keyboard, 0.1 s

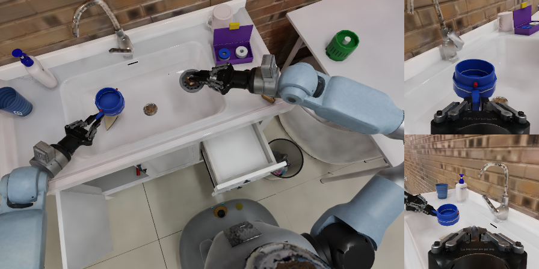R -27 601 373, -92 29 25, 26 -1 97, 13. L -351 724 296, 35 44 83, 86 20 -46, 14. Camera 1339, 0 95 30, 100 0 0

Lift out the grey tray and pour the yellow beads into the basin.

R> x13 L> a14 r3 s7 q2 l2 x14
